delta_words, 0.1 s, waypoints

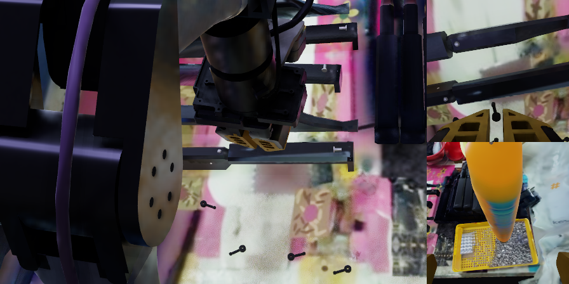R 254 402 271, 10 56 82, 99 1 -12, 93. L -71 653 460, 1 100 3, 96 0 -30, 6. Camera 714, -15 81 57, 98 18 0

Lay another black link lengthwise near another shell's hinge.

R right 0 L left 9 up 18 away 18 tipnear 2 cw 9 tipleft 1 close 5
